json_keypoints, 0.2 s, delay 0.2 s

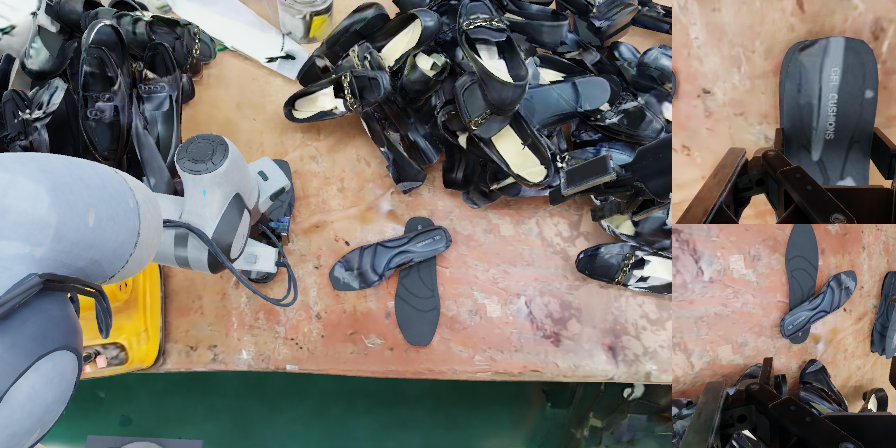R 397 -336 293, 0 51 -86, 0 86 51, 88. L 426 139 43, 4 -8 -100, 7 99 -8, 66. Camera 69 -18 952, 40 2 -92, 4 -100 0
{"right": {"points": [397.6, -397.7, 396.6, 397.5, -382.6, 265.9, 397.2, -290.0, 321.1]}, "left": {"points": [420.8, 149.0, 162.3, 429.2, 181.8, 39.4, 423.0, 96.6, 46.1]}}

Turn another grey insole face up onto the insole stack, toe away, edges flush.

{"right": {"points": [397.8, -397.6, 395.3, 397.3, -382.7, 264.6, 397.2, -290.0, 319.7]}, "left": {"points": [424.9, 146.3, 154.5, 431.4, 167.7, 32.7, 427.1, 106.7, 37.2]}}
